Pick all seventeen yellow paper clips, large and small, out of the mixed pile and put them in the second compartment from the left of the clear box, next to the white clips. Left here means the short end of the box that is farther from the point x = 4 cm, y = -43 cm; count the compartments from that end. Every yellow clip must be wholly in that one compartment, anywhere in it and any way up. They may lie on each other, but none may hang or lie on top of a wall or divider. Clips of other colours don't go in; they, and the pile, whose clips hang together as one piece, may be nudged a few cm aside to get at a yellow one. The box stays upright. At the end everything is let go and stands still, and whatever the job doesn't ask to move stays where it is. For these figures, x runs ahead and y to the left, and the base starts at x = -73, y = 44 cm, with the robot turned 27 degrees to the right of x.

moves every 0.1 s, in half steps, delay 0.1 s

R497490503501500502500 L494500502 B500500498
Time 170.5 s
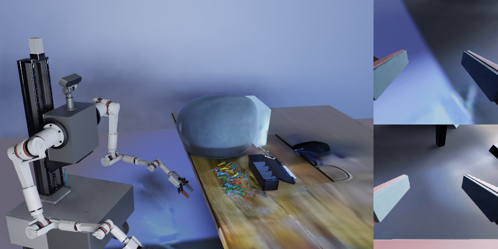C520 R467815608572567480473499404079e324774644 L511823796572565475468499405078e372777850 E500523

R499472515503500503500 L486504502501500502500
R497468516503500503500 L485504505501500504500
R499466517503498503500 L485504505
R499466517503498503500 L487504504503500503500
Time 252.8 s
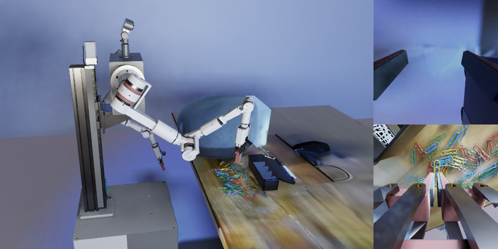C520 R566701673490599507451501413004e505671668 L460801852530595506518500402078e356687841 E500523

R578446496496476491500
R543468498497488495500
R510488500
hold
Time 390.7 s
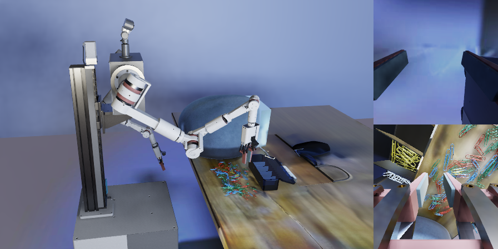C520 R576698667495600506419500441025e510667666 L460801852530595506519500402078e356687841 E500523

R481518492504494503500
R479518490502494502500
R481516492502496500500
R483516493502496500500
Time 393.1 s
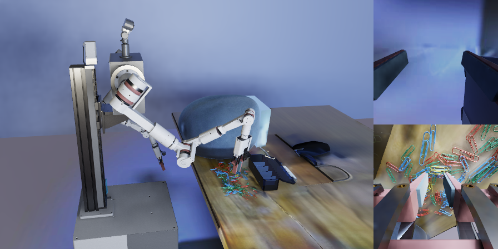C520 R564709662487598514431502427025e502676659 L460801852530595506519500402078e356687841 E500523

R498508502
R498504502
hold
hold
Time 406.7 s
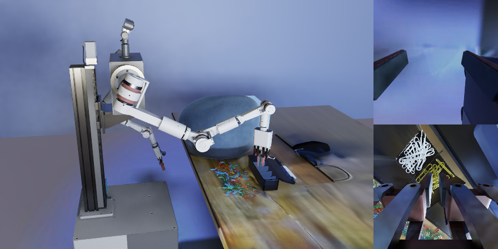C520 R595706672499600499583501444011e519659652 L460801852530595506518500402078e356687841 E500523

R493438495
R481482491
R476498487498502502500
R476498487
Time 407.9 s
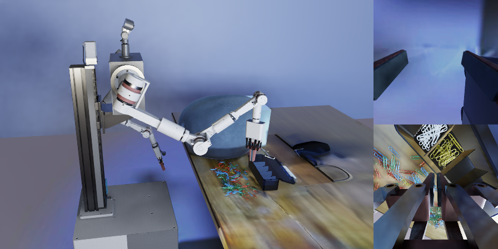C520 R583695666497600497581500442004e516663651 L460801852530595506519500402078e356687841 E500523

R476508487
R478506488
R478506488498502502500
R487504494
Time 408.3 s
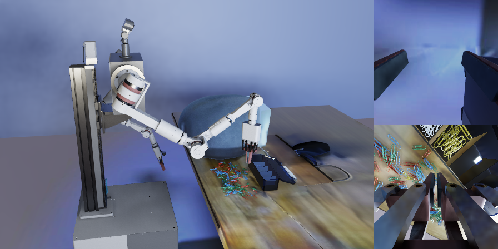C520 R578697664496600495581500441004e514667649 L460801852530595506519500402078e356687841 E500523

R487508496
R481514492500502502500
R479516490498504502500
R479516490
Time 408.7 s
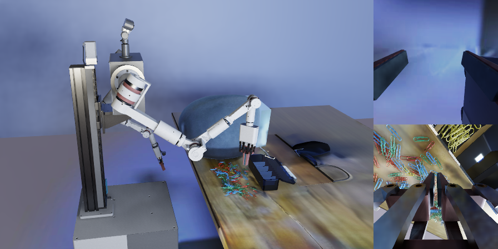C520 R575699663495600494580501440004e512669648 L460801852530595506519500402078e356687841 E500523

R479516490498502502500
R479516490
R489510494
R489508494498502502500
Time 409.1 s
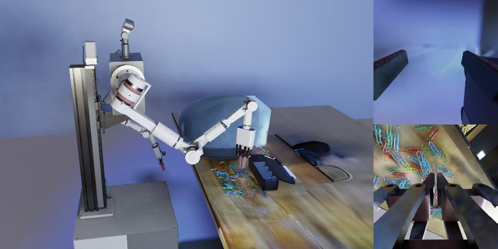C520 R570703660494600493579501439004e508673647 L460801852530595506519500402078e356687841 E500523

R485510493497504504500
R485510493
R487510494498502502500
R489510494
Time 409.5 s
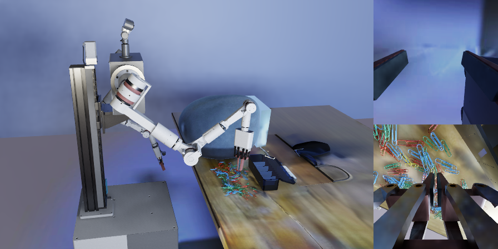C520 R567704659492599492578501437004e506674646 L460801852530595506519500402078e356687841 E500523

R492506497498502502500
R492506497
R492506497498504502500
R491506496
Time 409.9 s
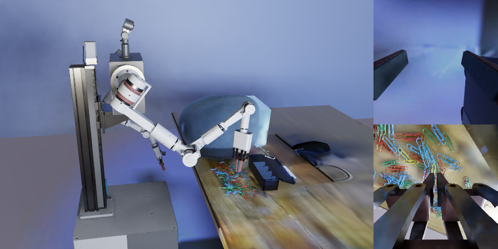C520 R566706658491599490577501436004e505676646 L460801852530595506519500402078e356687841 E500523

R492504499498502502500
R494504497
R496504497500502502500
R494504499498502502500
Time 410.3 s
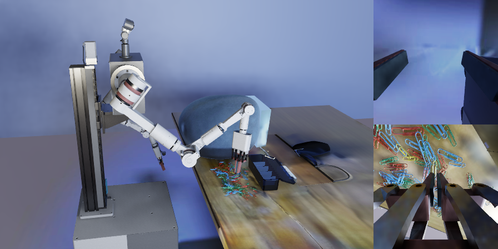C520 R564707657490599489576500435004e504676646 L460801852530595506519500402078e356687841 E500523

R494506499498502502500
R494506499497504504500
R496506497
R498504500
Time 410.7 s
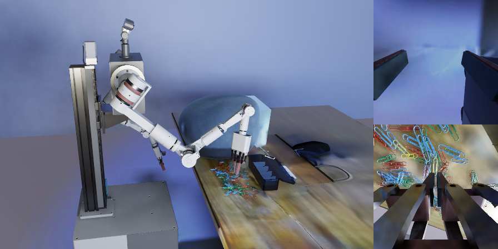C520 R563708656488598487574500433004e504676646 L460801852530595506519500402078e356687841 E500523

R498504500498502500500
R500506500
R500508502500502500500
R500508502500504500500
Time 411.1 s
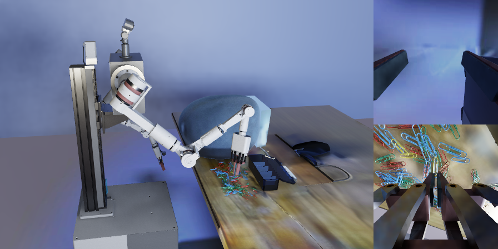C520 R563709656487598487573500432004e504677646 L460801852530595506519500402078e356687841 E500523

R500504500
hold
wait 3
R500504500
R500506502502502500500
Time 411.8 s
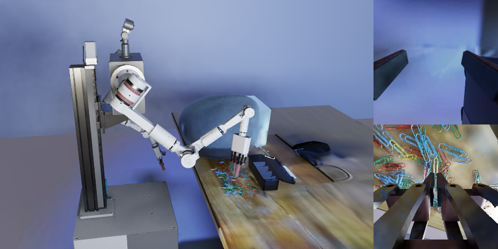C520 R563710656487598486572500431004e503677646 L460801852530595506519500402078e356687841 E500523

R502508502502504498500
R502508500
R500506502
R502506502500502500500
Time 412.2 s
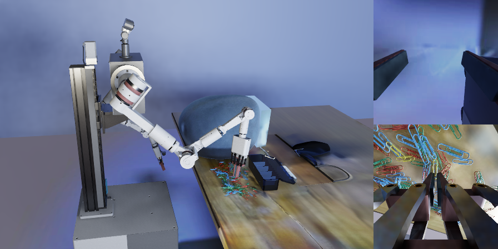C520 R563712657488598487571500429004e502678646 L460801852530595506519500402078e356687841 E500523

hold
hold
hold
hold
R500500500500500500496
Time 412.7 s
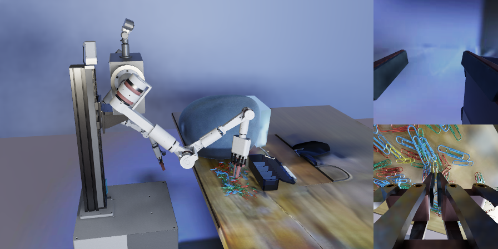C520 R563713657488598488570500429004e502678646 L460801852530595506519500402078e356687841 E500523

hold
hold
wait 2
R500478500
R500458500
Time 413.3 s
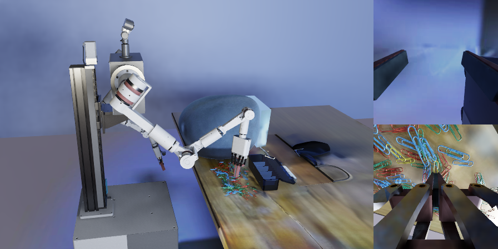C520 R563712657487598488570500429000e502678647 L460801852530595506519500402078e356687841 E500523

R502472500
R502494500
hold
hold
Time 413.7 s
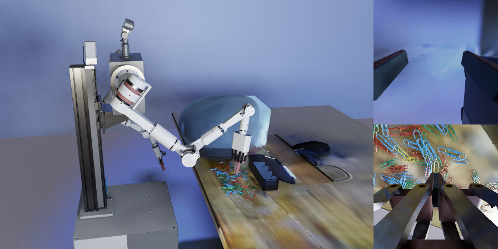C520 R563708657488599488570500429000e504676647 L460801852530595506519500402078e356687841 E500523

hold
R524476513503504496500
R551452524505508493500
R558444529508508491500
R557444531508508491500
R559448531507508493500
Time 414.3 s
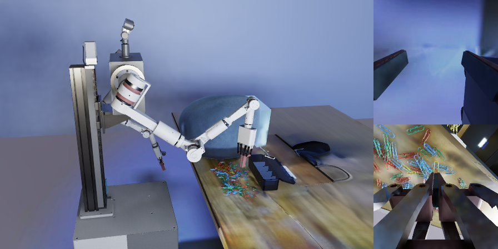C520 R572699661492599492566500425000e511669650 L460801852530595506518500402078e356687841 E500523

R561450532507508493500
R536470517503506494500
R507490505
R500500500
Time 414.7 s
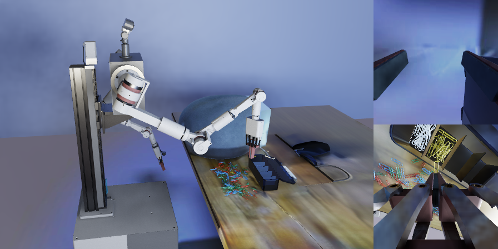C520 R582691666496600496562499422000e517661654 L460801852530595506518500402078e356687841 E500523

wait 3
R509504506
R520508512502502498500
R522510512
R522510512502502498500
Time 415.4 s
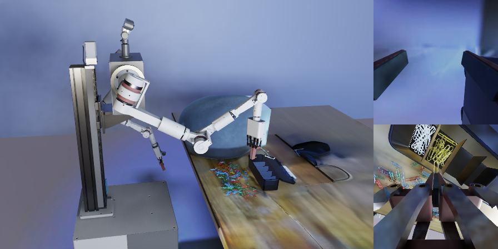C520 R584693667496600497562500421000e517661655 L460801852530595506518500402078e356687841 E500523

R522510512503504496500
R520508512
R518508511502502498500
R513516506
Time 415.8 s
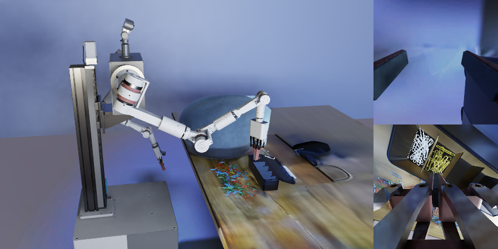C520 R589696670498600498560500420000e518660656 L460801852530595506518500402078e356687841 E500523

R506524503
R504526503
R504526503
R506526503
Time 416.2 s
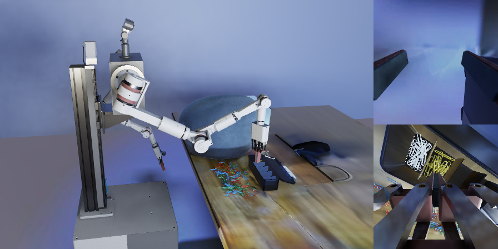C520 R591700671499600499560499420000e517660657 L460801852530595506518500402078e356687841 E500523

R506522503500502498500
R502522502
R498526500
R498522500
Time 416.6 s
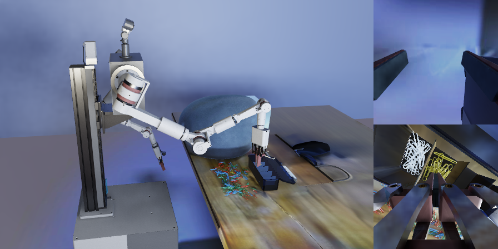C520 R592706671500600499559499419000e516662657 L460801852530595506518500402078e356687841 E500523

R500510500500500502514
R500500500500500502512
R498452500500500500505
R496404499
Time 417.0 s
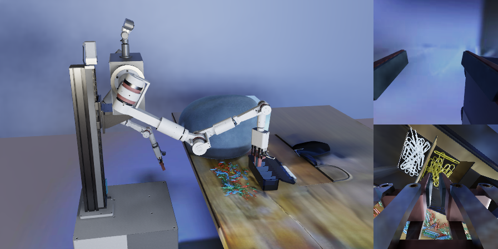C520 R591706671499600499559500419010e516663657 L460801852530595506518500402078e356687841 E500523

R490436500500492498500
R480482500498486500500
R474498499496486501500e486514508
R474498499498484502500e486516508
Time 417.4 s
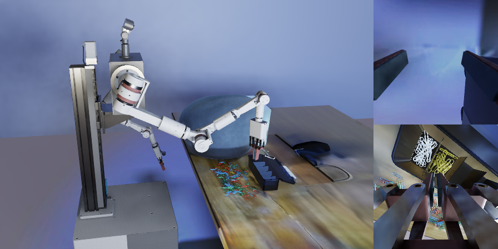C520 R588695671499600498564499423005e518660657 L460801852530595506518500402078e356687841 E500523

R475500502498486502500
R478502500498488500500
R476504500498486502500
R474504499496484501500
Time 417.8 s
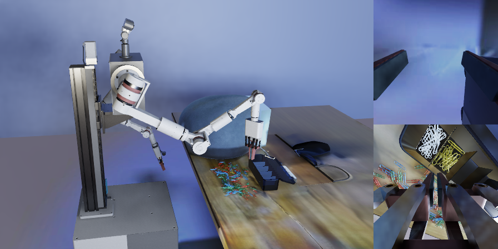C520 R583695672498600496572499431005e515663658 L460801852530595506518500402078e356687841 E500523

R474504499496484499500
R478504498498488502500
R480510498498488502500
R478514498498484502500
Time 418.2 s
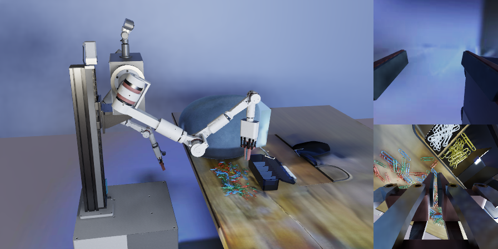C520 R578696672498600494579498438005e513666657 L460801852530595506519500402078e356687841 E500523

R476516498498484502500
R478518498496486501500
R482516499496488501500
R482514497498484502500
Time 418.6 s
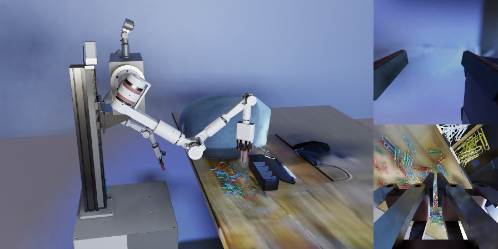C520 R573700671498600491586497449005e509671655 L460801852530595506519500402078e356687841 E500523

R478516496498480502500
R480516498496482501500
R480514498496484501500
R488508498498492500500
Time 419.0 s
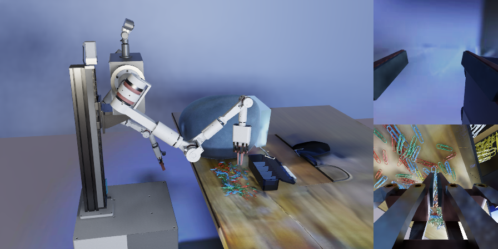C520 R569703671498599489591497460005e507673653 L460801852530595506519500402078e356687841 E500523

R490508498498490500500
R488510500498484502500
R486510499498484502500
R488508498496484501500
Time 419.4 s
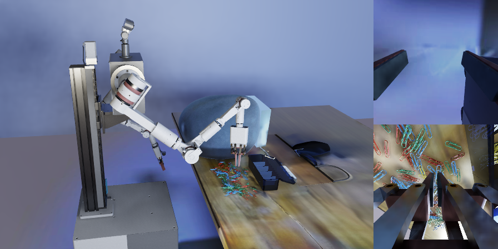C520 R567705671499599487595497469005e505676652 L460801852530595506519500402078e356687841 E500523

R490506498496490501500
R492506499498488502500
R492508499498484502500
R492506499498486502500
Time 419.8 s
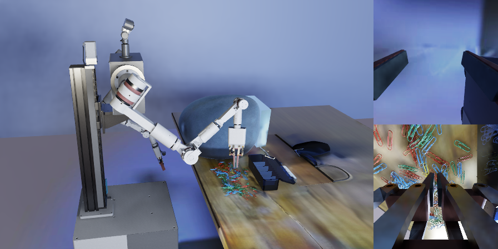C520 R564707671499599485598498481005e503677650 L460801852530595506519500402078e356687841 E500523

R492506499498486502500
R492506499498488500500
R496502499498494500500
R496502499498492502500
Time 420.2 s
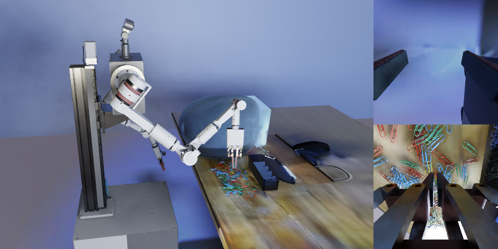C520 R563708671500599483599498490005e502678648 L460801852530595506519500402078e356687841 E500523

R496504499498486502500
R496506499498486500500
R494506499498486500500
R494504499498490502500
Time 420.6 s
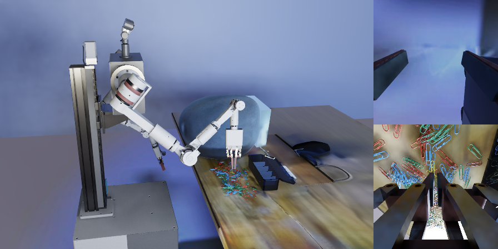C520 R561709671501598482600499500005e502679647 L460801852530595506519500402078e356687841 E500523

R498504500
R500506502
R500508502500502500500
R500508502
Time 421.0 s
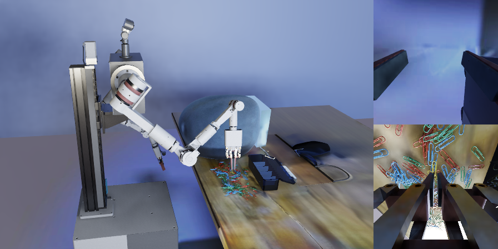C520 R561710671501598481600499503005e501679646 L460801852530595506519500402078e356687841 E500523

R500506500
hold
hold
hold
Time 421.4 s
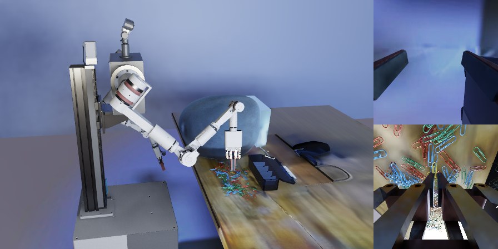C520 R561711671501598481600499503005e500680647 L460801852530595506519500402078e356687841 E500523

hold
R500500502502504500496
R499500506504506501500
R497500506502504500507
R497502504502502500507
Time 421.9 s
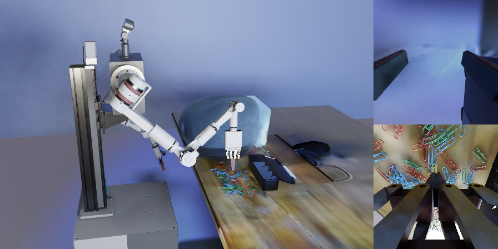C520 R561711671501598482600499500000e500680647 L460801852530595506519500402078e356687841 E500523

R500506502502500500507
R500508500500500500505
R498508500
R498508500
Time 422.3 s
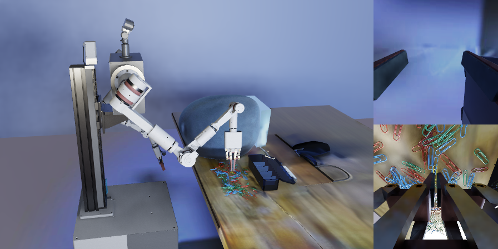C520 R561712672501598482600499500003e500680647 L460801852530595506519500402078e356687841 E500523

R500504500
hold
hold
hold
R500500502500502500496
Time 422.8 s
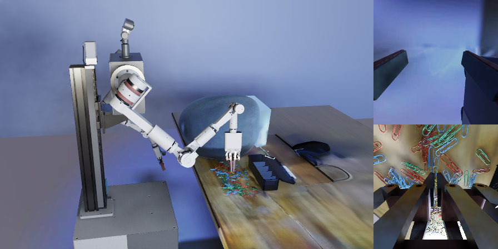C520 R561713672501598482600499500004e499681647 L460801852530595506519500402078e356687841 E500523

hold
hold
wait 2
R500478500
R500460500
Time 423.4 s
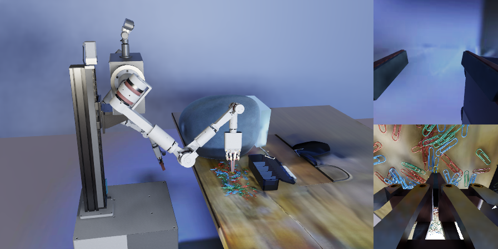C520 R560713672500598482600500499000e499681647 L460801852530595506519500402078e356687841 E500523

R502474500
R502492500
hold
hold
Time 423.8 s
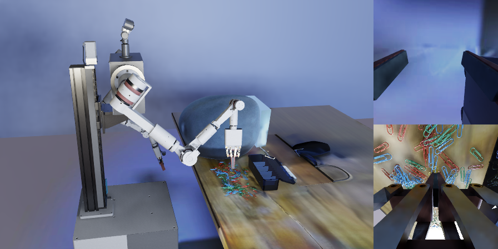C520 R561709672500598482600500499000e501679648 L460801852530595506519500402078e356687841 E500523

R531478500504496501500
R562458497510494502500
R572448495510494500500
R572448495510494500500
R572448495510494500500
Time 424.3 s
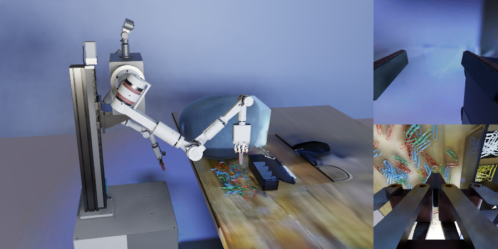C520 R572701671500599488600500504000e510671648 L460801852530595506518500402078e356687841 E500523

R572450495510494500500
R541468497506498499500
R511490498
hold
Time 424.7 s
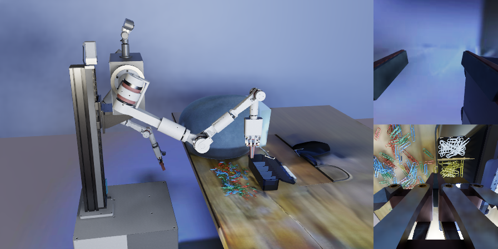C520 R584693671501600494600500507000e518662647 L460801852530595506518500402078e356687841 E500523

hold
R510506500502498500500
R520512500504498501500
R523512498504498501500
R523512498504496501500
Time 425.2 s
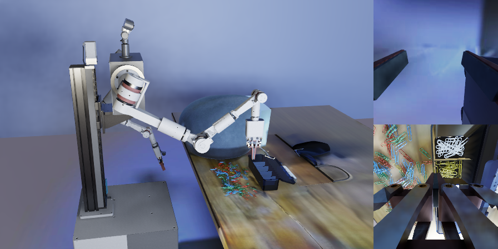C520 R585695671500600496600500508000e518661647 L460801852530595506518500402078e356687841 E500523

R522514500504496501500
R518512499504498501500
R508518499
R502524498
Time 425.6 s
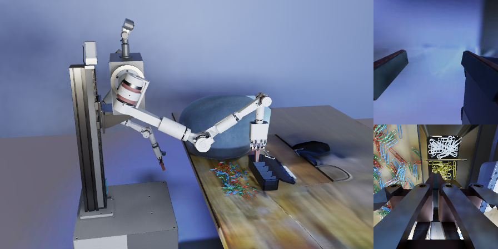C520 R591698671500600499599500510000e519660647 L460801852530595506518500402078e356687841 E500523

R500526500
R500526500e490512512
R500522500e491510515
R500524502
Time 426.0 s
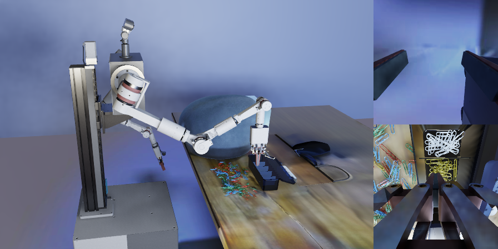C520 R591703670500600499599500510000e517662647 L460801852530595506518500402078e356687841 E500523

R500526500
R498518500
R498506500500500500514
R500498500500500500513
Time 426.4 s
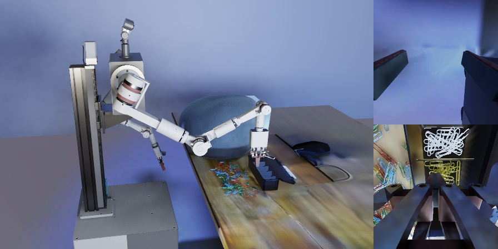C520 R591707670500600499599500510001e516664648 L460801852530595506518500402078e356687841 E500523

R500452500500500500505
R498406502
R491434502503496496500
R481482503503490494500
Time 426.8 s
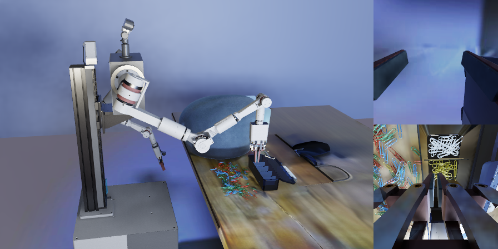C520 R590697671500600500599500511005e518661648 L460801852530595506518500402078e356687841 E500523

R474498499503490494500
R474498499503490494500
R473498501503490494500e478526500
R473498501501490496500e479524502
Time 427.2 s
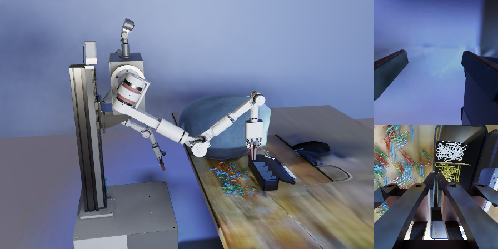C520 R585695671504600502598495519004e515665646 L460801852530595506519500402078e356687841 E500523

R475504502503490494500
R477510502503490494500
R474512499503490494500
R474512499503490494500
